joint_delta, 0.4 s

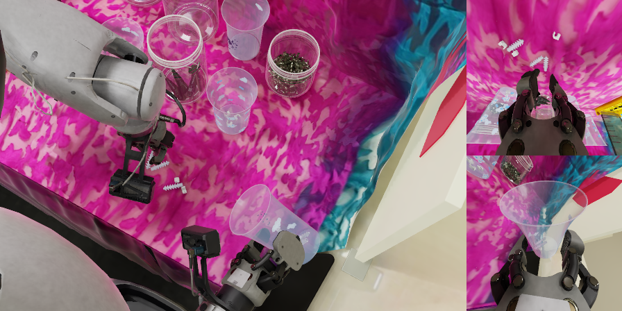R joints -106 -56 41 -108 -146 50 45, 300 -176 115, 99 -11 -12, 3 -61 79, 69. L joints -5 -71 39 -92 95 -48 -2, 346 103 44, 1 0 -100, -26 97 0, 18. Camera 136 -182 946, 28 15 -95, 48 -88 0

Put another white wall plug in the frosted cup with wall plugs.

R500500500500500500500460 L508456557544486561510501
